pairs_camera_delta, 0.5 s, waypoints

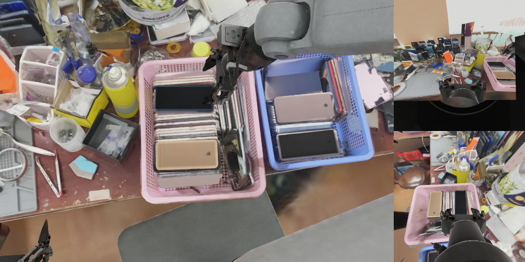R 19 -102 979, -41 24 88, 0 -97 26, 79. L -337 181 841, -6 -64 77, 100 -7 1, 89. Camera 1090, 0 -27 -96

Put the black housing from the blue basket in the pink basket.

done
